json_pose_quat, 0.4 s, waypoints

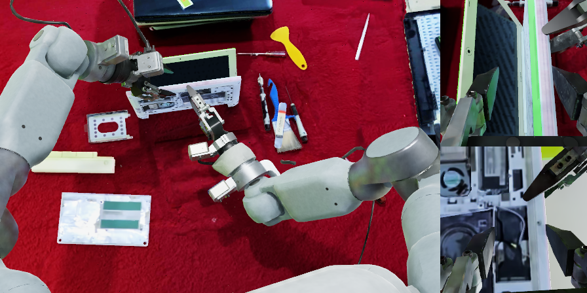R 510 -27 158, 96 28 -2, 2 -1 100, 53. L 542 7 172, -10 -60 -79, -99 16 0, 51. Camera 130 24 1329, 20 -6 -98, -30 -95 0
{"right": {"position": [0.510, -0.027, 0.158], "rotation": [0.416, 0.435, 0.565, 0.564], "gripper": 0.053}, "left": {"position": [0.542, 0.007, 0.172], "rotation": [0.248, 0.612, -0.722, 0.209], "gripper": 0.051}}

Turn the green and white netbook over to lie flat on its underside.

{"right": {"rotation": [0.416, 0.436, 0.566, 0.563], "gripper": 0.030}, "left": {"position": [0.529, 0.013, 0.176], "rotation": [0.247, 0.613, -0.721, 0.209], "gripper": 0.050}}
